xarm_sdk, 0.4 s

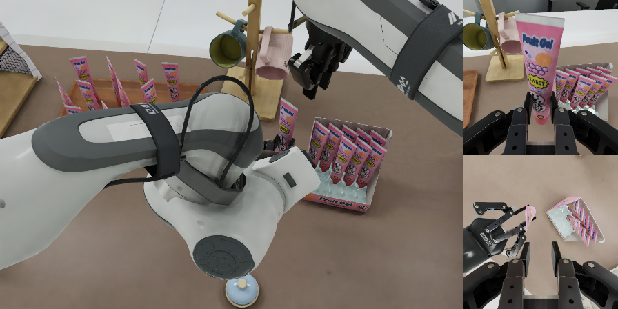R 479 -71 373, 0 3 -100, 76 -65 -1, 30. L 466 -34 231, 85 -20 -48, -22 -97 2, 26. Camera 2 2 851, 57 7 -82, 12 -99 -1
right.set_servo_cartesian([478.7, -70.6, 373.0, -179.2, -1.2, 49.2])
right.set_gripper_position(289)
left.set_servo_cartesian([466.4, -33.8, 230.6, 177.9, -61.2, -11.1])
left.set_gripper_position(252)

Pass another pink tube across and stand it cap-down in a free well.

right.set_servo_cartesian([469.4, -37.9, 372.9, -180.2, 0.1, 46.4])
right.set_gripper_position(294)
left.set_servo_cartesian([453.0, -22.6, 248.9, 181.4, -62.4, -15.3])
left.set_gripper_position(4)
